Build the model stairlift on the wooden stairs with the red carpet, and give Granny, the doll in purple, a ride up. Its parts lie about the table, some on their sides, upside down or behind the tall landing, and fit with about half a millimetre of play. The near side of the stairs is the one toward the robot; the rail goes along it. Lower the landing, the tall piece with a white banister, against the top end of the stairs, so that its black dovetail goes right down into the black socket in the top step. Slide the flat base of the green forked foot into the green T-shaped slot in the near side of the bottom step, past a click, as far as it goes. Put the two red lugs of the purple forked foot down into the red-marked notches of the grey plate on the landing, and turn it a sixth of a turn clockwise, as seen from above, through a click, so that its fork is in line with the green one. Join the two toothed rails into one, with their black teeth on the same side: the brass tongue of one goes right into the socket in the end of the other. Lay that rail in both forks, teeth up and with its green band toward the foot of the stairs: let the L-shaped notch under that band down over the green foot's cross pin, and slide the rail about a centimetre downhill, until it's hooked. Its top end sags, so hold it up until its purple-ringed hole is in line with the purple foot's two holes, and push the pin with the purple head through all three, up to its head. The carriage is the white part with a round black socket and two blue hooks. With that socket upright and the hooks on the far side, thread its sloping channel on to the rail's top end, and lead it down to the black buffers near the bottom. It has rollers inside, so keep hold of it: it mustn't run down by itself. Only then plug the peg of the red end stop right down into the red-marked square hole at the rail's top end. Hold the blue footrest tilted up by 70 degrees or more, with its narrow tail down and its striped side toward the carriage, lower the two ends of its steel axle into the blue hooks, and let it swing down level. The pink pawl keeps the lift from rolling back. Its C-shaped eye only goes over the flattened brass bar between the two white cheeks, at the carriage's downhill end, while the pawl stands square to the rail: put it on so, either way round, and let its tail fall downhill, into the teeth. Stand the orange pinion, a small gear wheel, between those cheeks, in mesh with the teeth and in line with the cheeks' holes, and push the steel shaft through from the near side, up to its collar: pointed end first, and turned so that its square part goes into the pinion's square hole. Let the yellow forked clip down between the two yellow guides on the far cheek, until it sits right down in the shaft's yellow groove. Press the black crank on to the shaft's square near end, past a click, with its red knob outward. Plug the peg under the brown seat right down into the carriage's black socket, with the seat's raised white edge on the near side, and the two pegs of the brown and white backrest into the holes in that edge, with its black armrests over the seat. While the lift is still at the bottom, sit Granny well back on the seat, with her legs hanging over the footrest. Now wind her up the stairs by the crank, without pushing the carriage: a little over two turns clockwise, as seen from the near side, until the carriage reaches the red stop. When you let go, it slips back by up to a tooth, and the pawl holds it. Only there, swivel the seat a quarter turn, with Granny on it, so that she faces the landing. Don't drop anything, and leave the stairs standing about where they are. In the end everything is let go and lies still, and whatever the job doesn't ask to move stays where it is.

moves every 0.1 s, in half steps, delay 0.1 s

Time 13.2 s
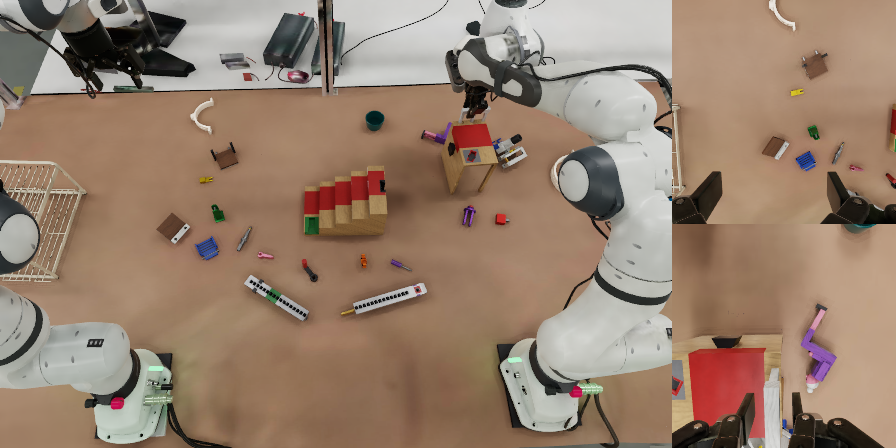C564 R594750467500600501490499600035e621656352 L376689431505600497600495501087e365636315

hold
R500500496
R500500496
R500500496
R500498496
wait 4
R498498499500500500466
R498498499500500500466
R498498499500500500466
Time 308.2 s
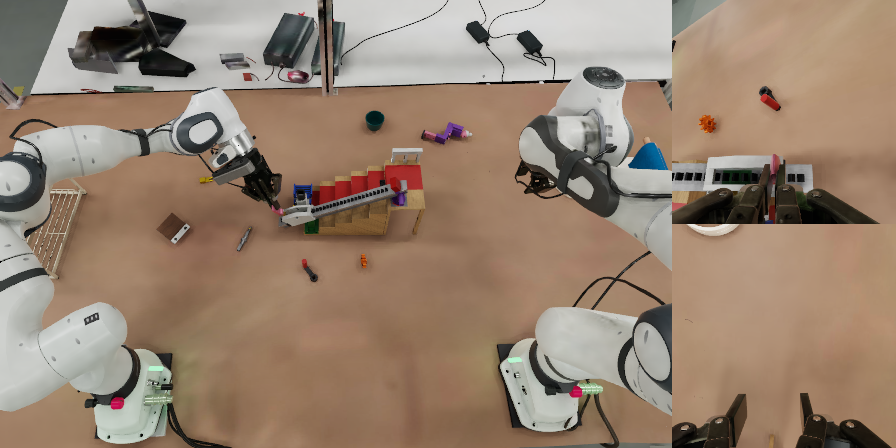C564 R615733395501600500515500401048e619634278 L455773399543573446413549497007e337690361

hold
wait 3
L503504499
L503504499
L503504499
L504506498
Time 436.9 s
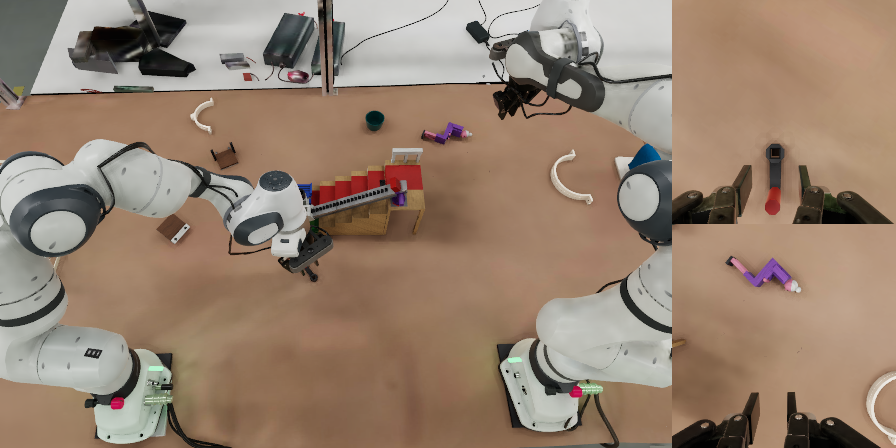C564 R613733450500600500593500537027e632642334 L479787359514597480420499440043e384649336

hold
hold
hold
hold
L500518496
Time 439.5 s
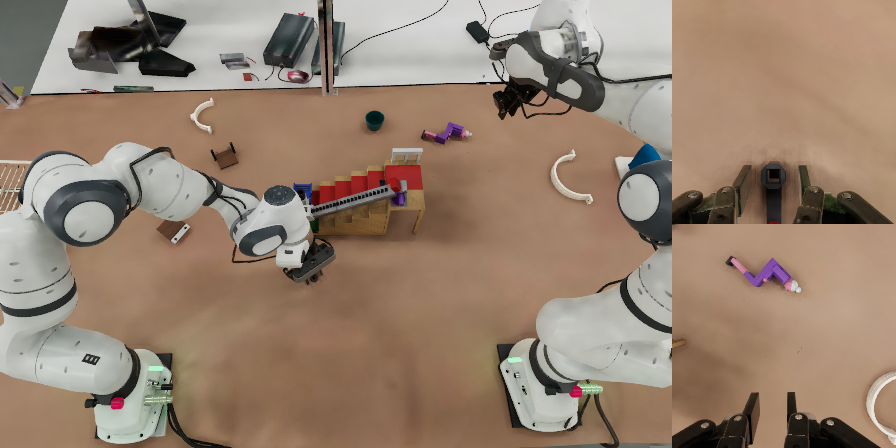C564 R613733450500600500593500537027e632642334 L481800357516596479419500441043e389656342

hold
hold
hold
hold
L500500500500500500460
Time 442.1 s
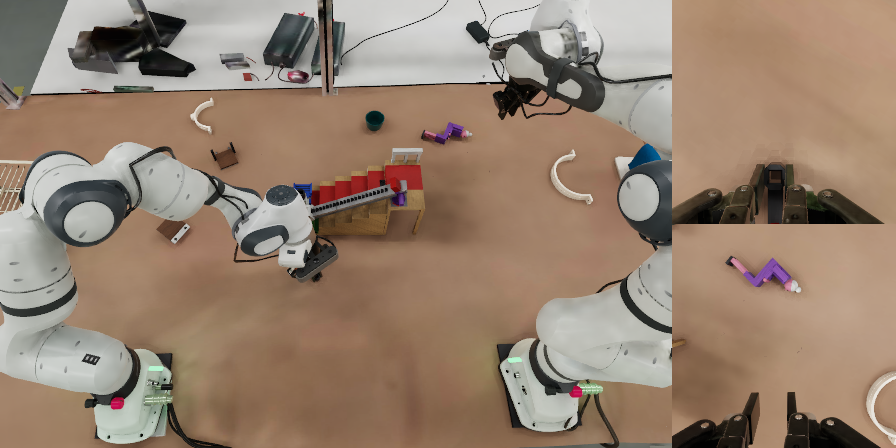C564 R613733450500600500593500537027e632642334 L484798357517596479420501441020e389656342

L477442500
L473436502509502505490
L470434503515504507490
L463442503528510508490
L453452504539514509490
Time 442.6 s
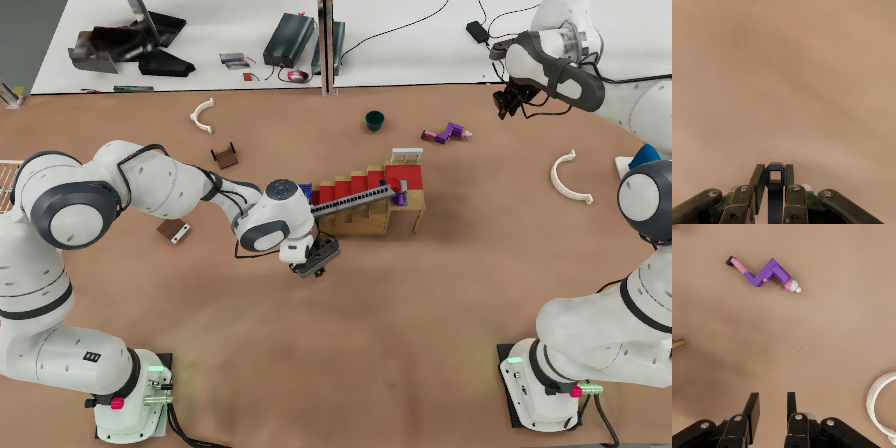C564 R613733450500600500593500537027e632642334 L485791358518597482419504441020e387653339

L451462508549516511490
L452468510553516509490
L455468512555516510490
L457466513555514510490
L460464516552514511490
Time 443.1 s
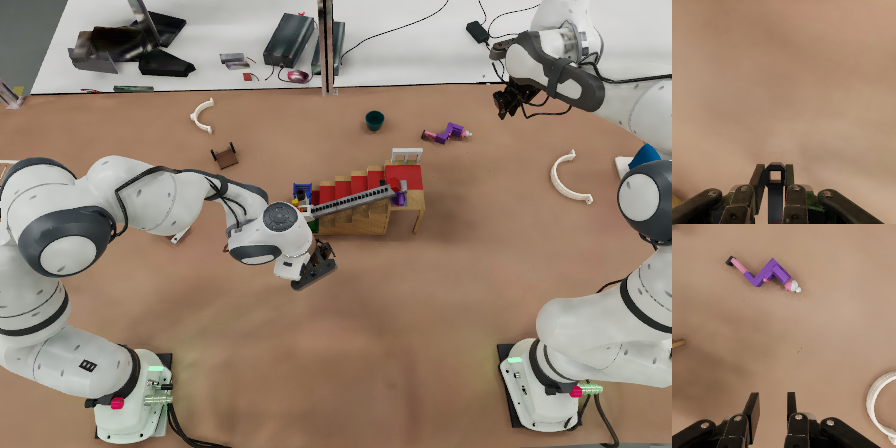C564 R613733450500600500593500537027e632642334 L482788360513599508413516454020e391646327

L462462517552514511490
L464462518551514512490
L463464519550514514490
L461464521551512517490
L463462522551512517490
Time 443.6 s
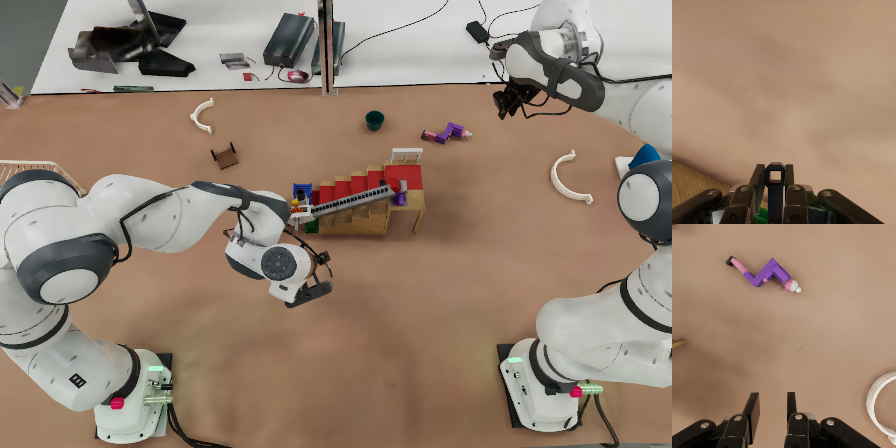C564 R613733450500600500593500537027e632642334 L480787362510592537407522470020e396643318

L463462522552510518490
L465460523551510519490
L463460522551510519490
L465462523550510521490
L465464523550508521490
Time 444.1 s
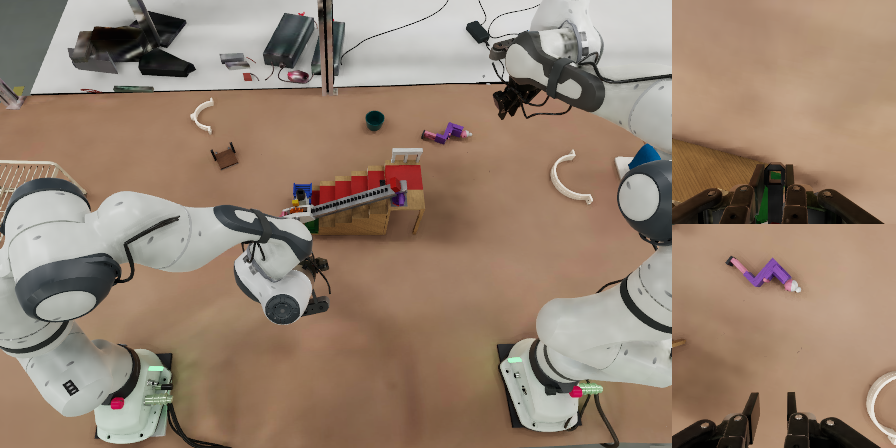C564 R613733450500600500593500537027e632642334 L477784365505576565403518486020e400643313

L466468521549508523490
L470474519548506525490
L472482518547506526490
L474486519547506526490
L476490520546504528490
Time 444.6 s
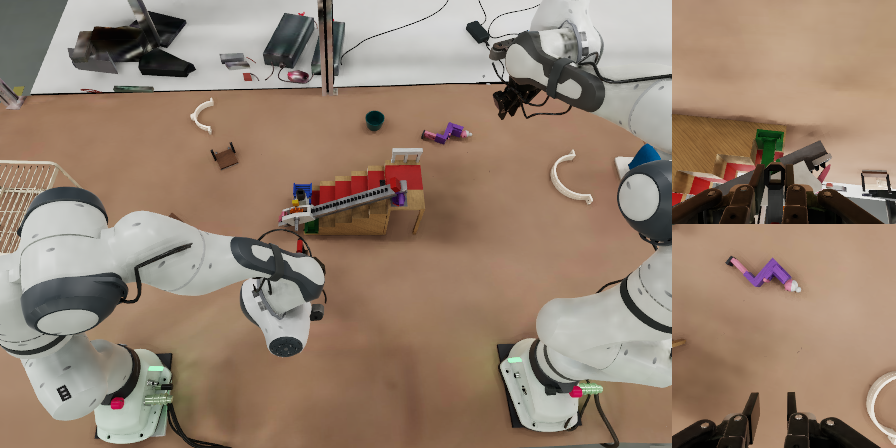C564 R613733450500600500593500537027e632642334 L474779368500556583400508495020e405644310

L477490523546502528490
L481488528548500529490
L485490533538500523490
L488494535526498518490
L488492535516498512490
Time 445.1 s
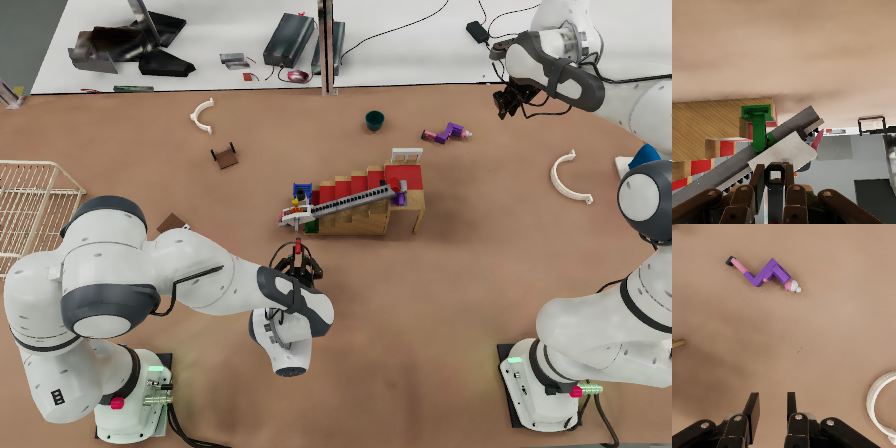C564 R613733450500600500593500537027e632642334 L472778371497532595400494498020e414651310

L485486536513496510490
L485482533509496508490
L486482531508498507490
L487486529506498509490
L487488522505498508490
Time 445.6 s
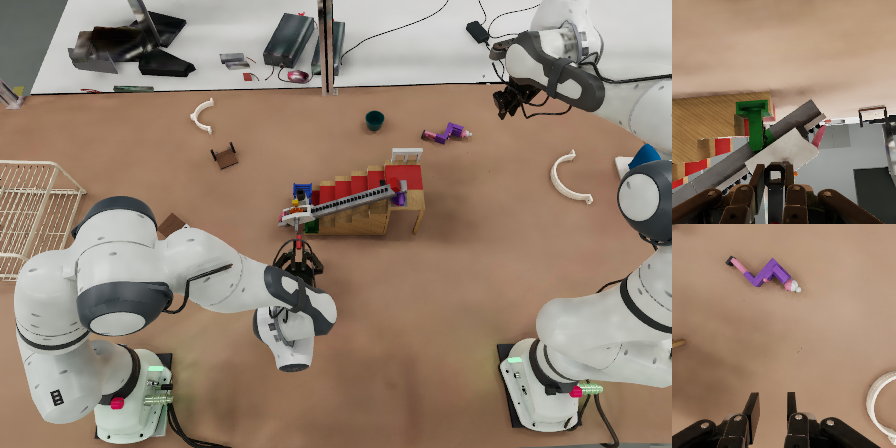C564 R613733450500600500593500537027e632642334 L472778376496527596400493498020e417654312

L485490517505498508490
L486490512502498508490
L486492512502498508490
L486492512502498508490
L486492512502498508490
L487492511502498508490
L488492509503498507490
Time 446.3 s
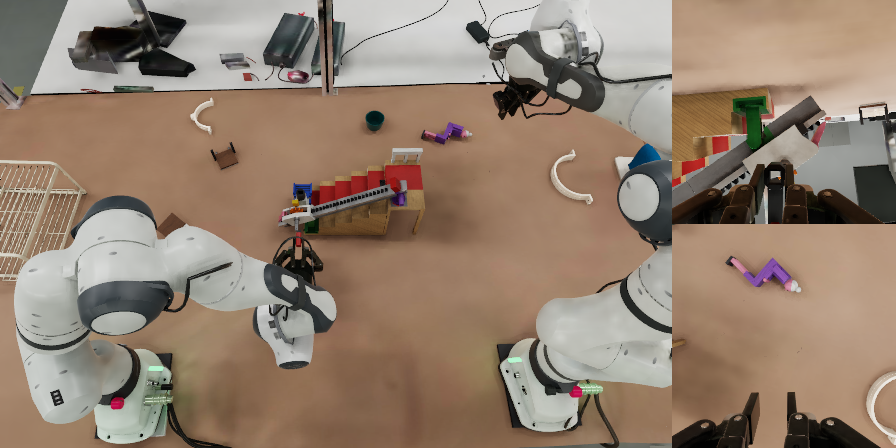C564 R613733450500600500593500537027e632642334 L471778377495526596400492497020e417654312

L491494504
L493496500
L497498498
L497500498
L498500496
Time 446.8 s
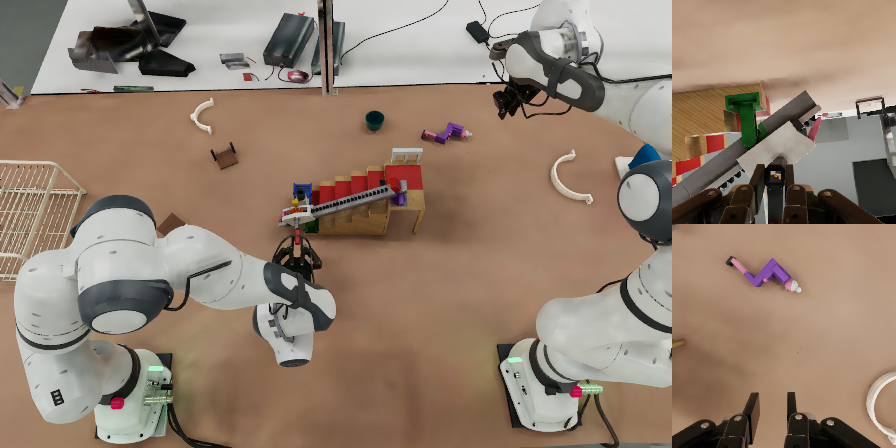C564 R613733450500600500593500537027e632642334 L470777378494525597401489497020e417654312

L498500496
L498500496
L495498501497502498490
L493498508495504497490
L492496509495504497490
L497494512495504497490
L502492513495504497490
L505490510495504497490
L506490509496506495490
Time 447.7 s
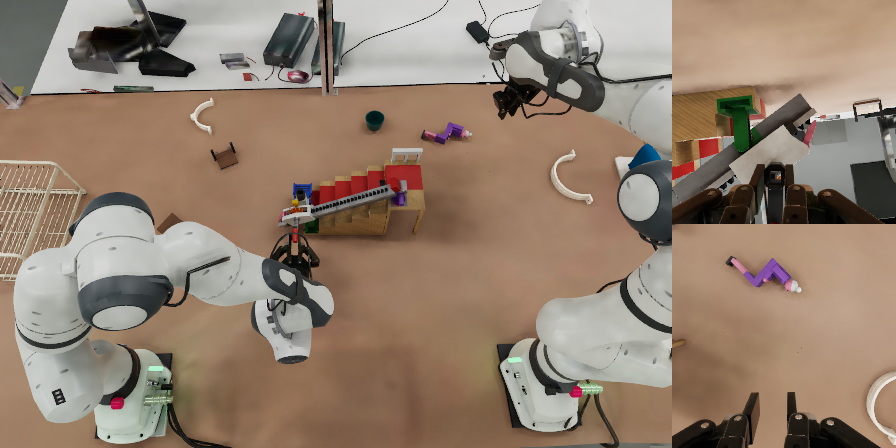C564 R613733450500600500593500537027e632642334 L468778380493526596401489496020e416654314

L508488507498506496490
L509486505498506496490
L508488502498506496490
L508488502498504496490
L508488502498504496490
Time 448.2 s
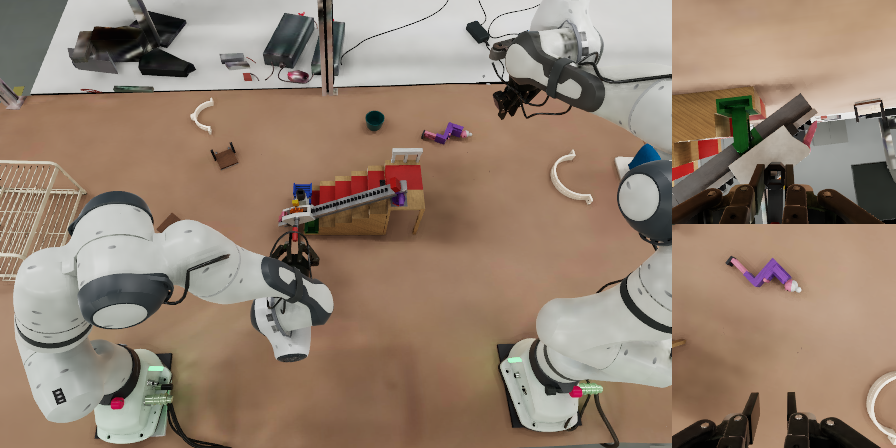C564 R613733450500600500593500537027e632642334 L469778381494526596401489497020e415653314

L503488502
L501490503
L497494501
L496498500
hold
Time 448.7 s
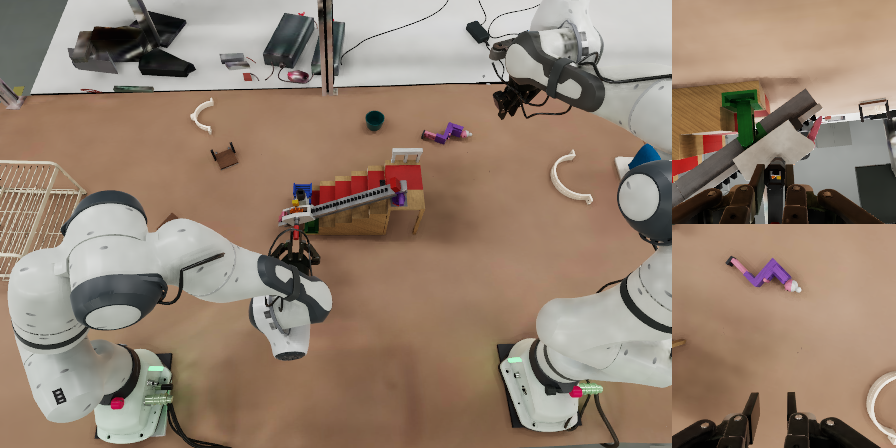C564 R613733450500600500593500537027e632642334 L469776381496527596400491498020e414652313

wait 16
L503502499
hold
L502502501
hold
L502504501
L501504503
L501504503
L501502505
L501500505
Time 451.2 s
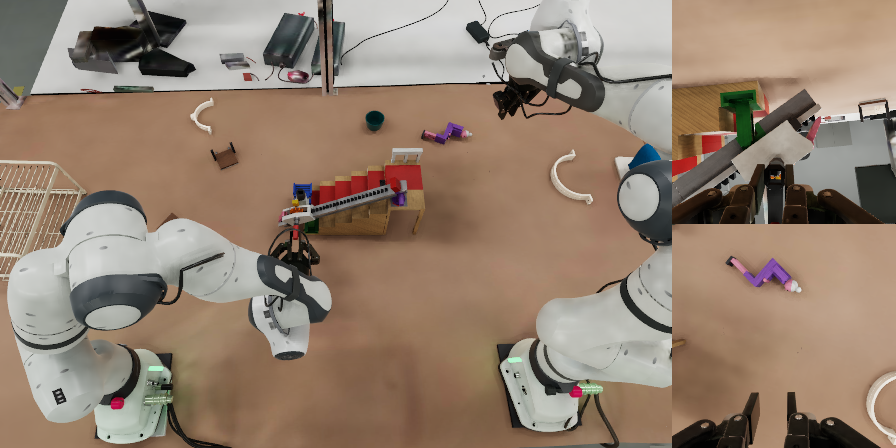C564 R613733450500600500593500537027e632642334 L469776381496527596400491498020e414652313

L500500507
L500498507
L500500507
L499500509
L499500506
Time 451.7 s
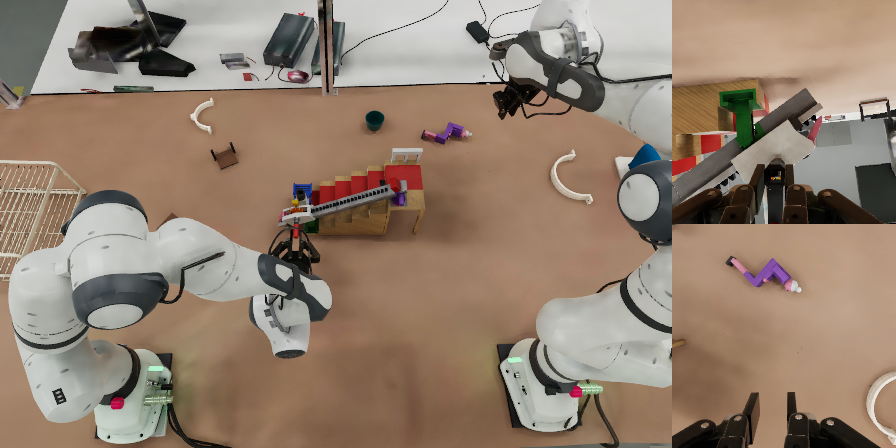C564 R613733450500600500593500537027e632642334 L469776382496527596400491498020e414652314

L500500504
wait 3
L499500506
L497500512498502499490
L497500517
L495500520
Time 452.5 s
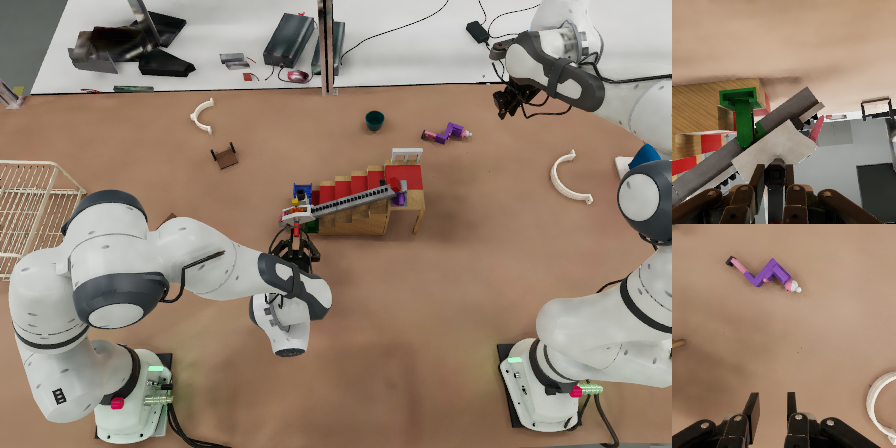C564 R613733450500600500593500537027e632642334 L470776384496526596400491499020e414652314

L495500520
L496500521
L497500520
L497500517
L496498519
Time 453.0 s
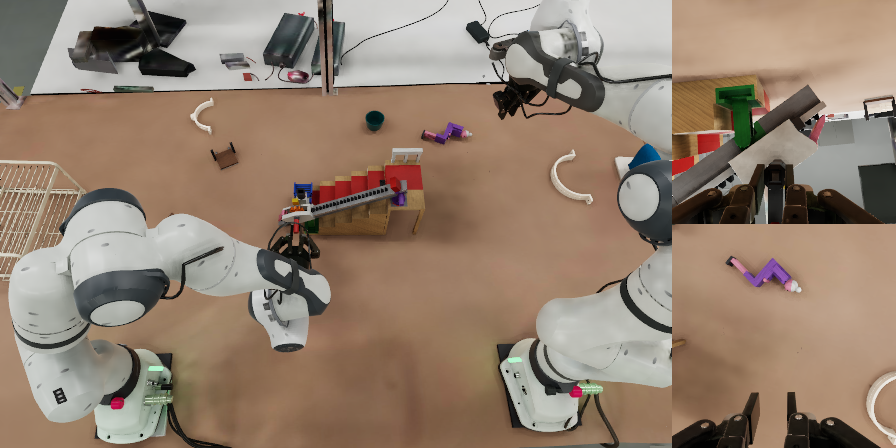C564 R613733450500600500593500537027e632642334 L469776386497526596400491499020e414652315

L495496520
L494494522500498500490
L493494524
L493492524502496501490
L493492524
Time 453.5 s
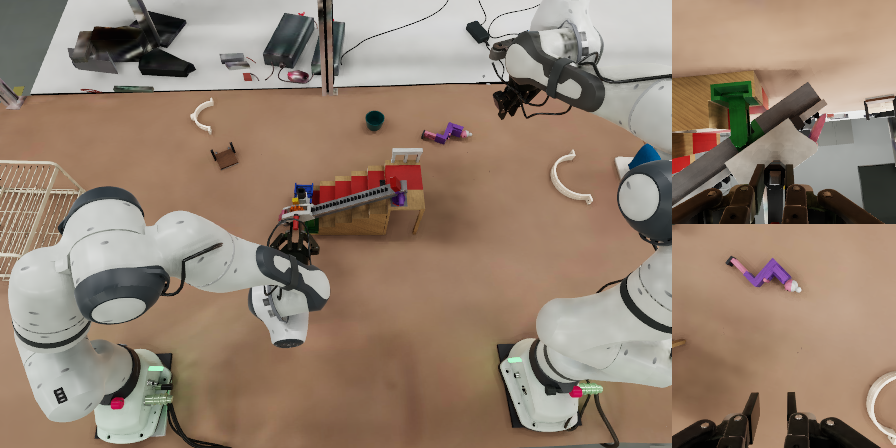C564 R613733450500600500593500537027e632642334 L469776388497526596400491499020e414652315

L493492524
L493492524
L493492524
L493492524
L493492524
L493492524
L494494517
L495496511499498502490
L496498507
L497500501
L498500499
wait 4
L498500499499500502540
L498500499500500500540
L498498499500500500540
L498498499500500500540
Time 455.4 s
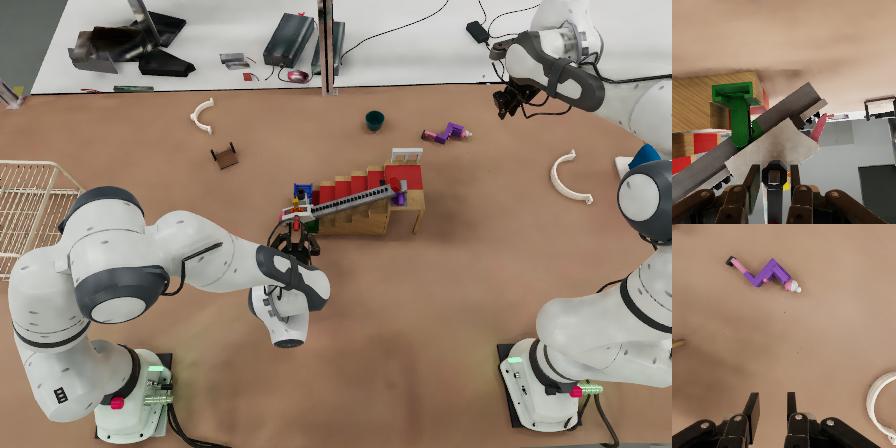C564 R613733450500600500593500537027e632642334 L469776388497526596400492499035e413652315

L498496492500500500540
L498494485500500500533
L498490473502500501521
L496486465502500501508
L491482453
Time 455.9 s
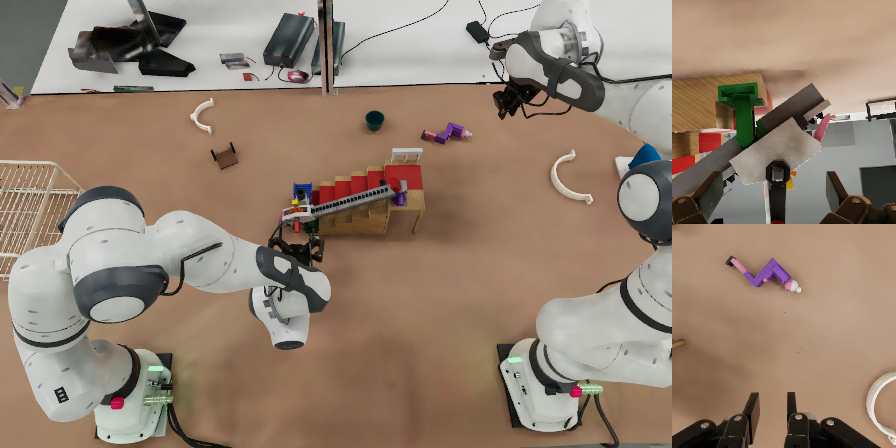C564 R613733450500600500593500537027e632642334 L471776386498527596400492500087e413652315

L489480444
L487476436
L487470433
L469458444500498500500
L450448455497494498500
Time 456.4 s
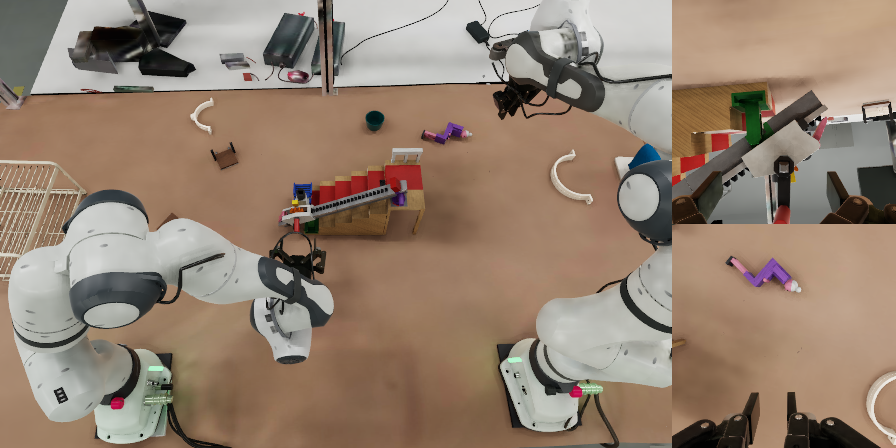C564 R613733450500600500593500537027e632642334 L471776377497528596400492499087e413651313

L419452479491490492500
L398458494486486489500
L393472503483484485500
L384480509480480483500
L383488511477476479500
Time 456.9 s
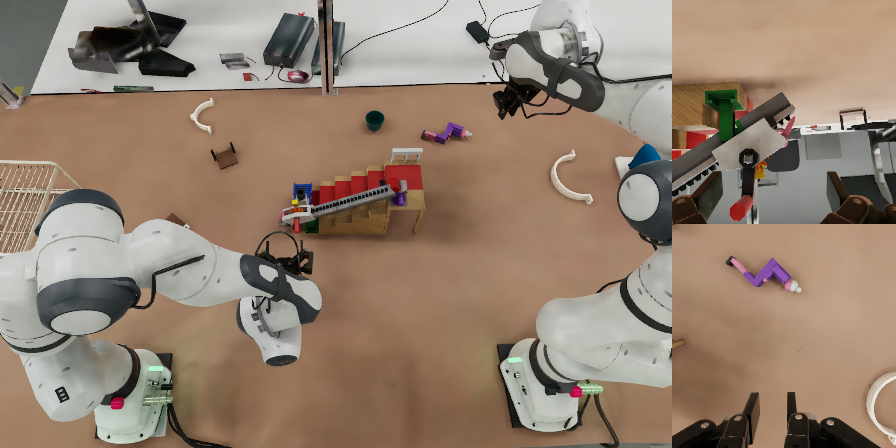C564 R613733450500600500593500537027e632642334 L460773376491534594400494492087e406645310

L389490510477476479500
L389492510479474478500
L388492507477472477500
L401490501480474479500
L401490501480472479500
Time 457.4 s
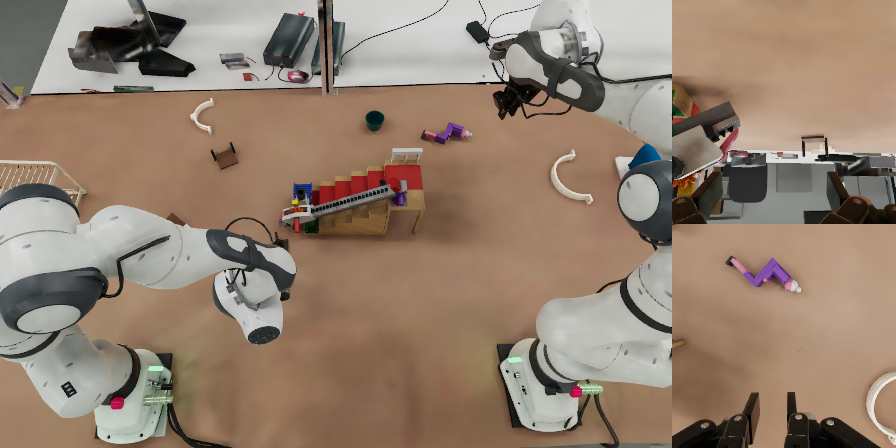C564 R613733450500600500593500537027e632642334 L441776380480550584403502476087e395639309

L398490502480468479500
L412490498483472482500
L408490501481470481500
L406492501478468482500
L419490498482474484500
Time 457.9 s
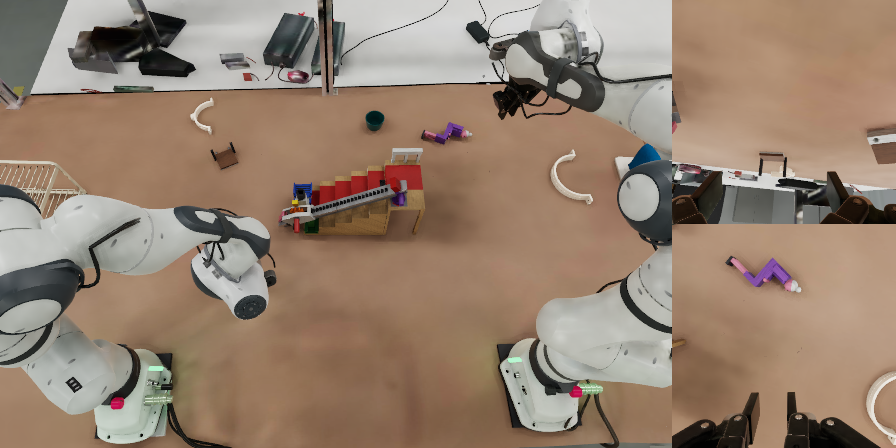C564 R613733450500600500593500537027e632642334 L427777383471560574409507459087e387636307

L413488501481472486500
L409490499481470486500
L420490496482474487500
L415492497482472487500
L412492498482470487500
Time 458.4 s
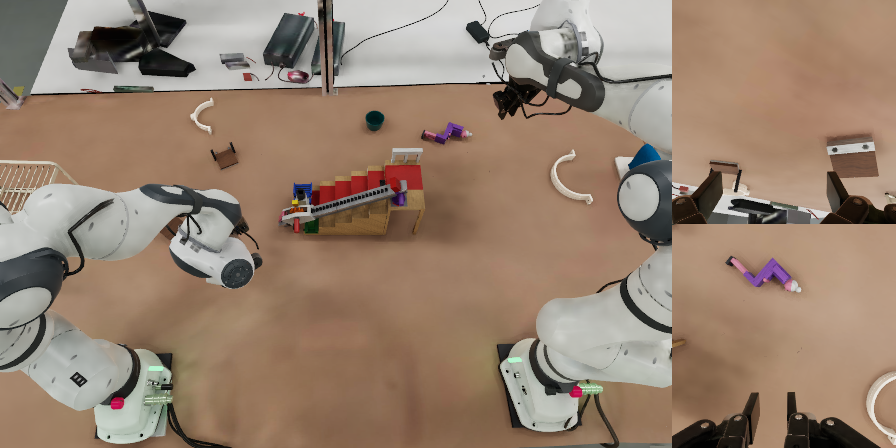C564 R613733450500600500593500537027e632642334 L412779386462571560419507441087e381635307

L418492497484472488500
L414494499484472488500
L411494500484472488500
L412496498484472488500
L417498499487476490500
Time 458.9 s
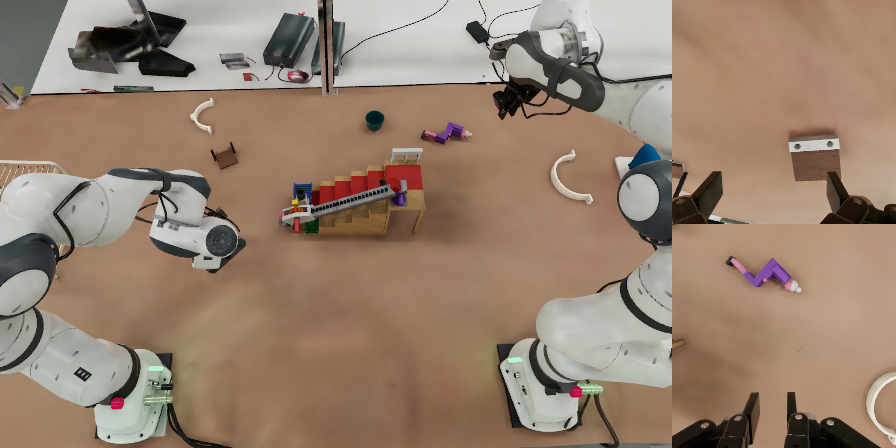C564 R613733450500600500593500537027e632642334 L396781389455578544433503426087e377634308

L427500500490478489500
L442500500492482490500
L455502496494486491500
L470508496494490494500
L481512496496494495500
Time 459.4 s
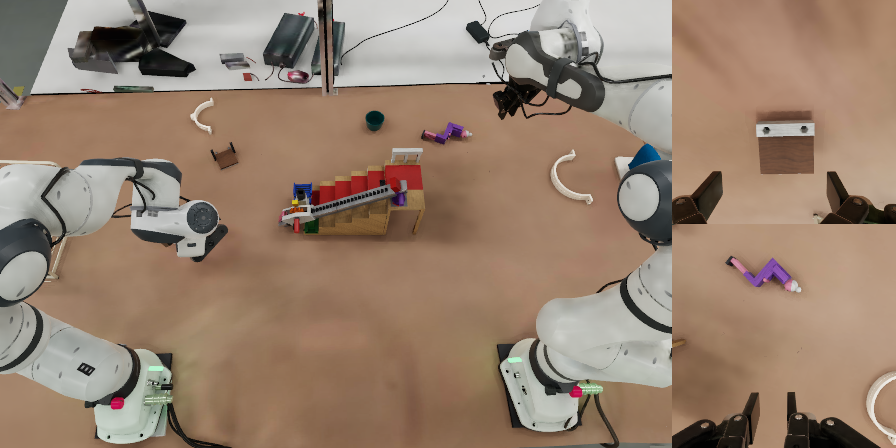C564 R613733450500600500593500537027e632642334 L383782391452581534443500418087e374634310

L491518495497498493500
L493522496497498493500
L492524498496498495500
L490524501
L492524505
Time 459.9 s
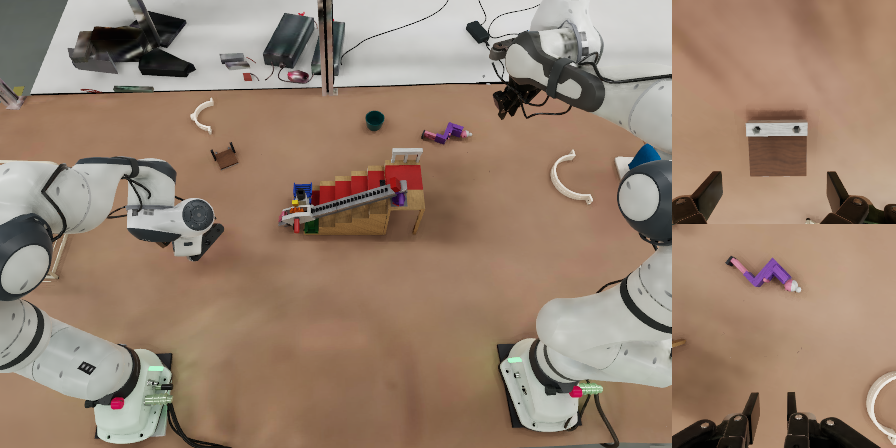C564 R613733450500600500593500537027e632642334 L379785391452582531445499416087e373635311

L496520507
L500514507
L503510507
L504506505503500495500
L504504505503500495500
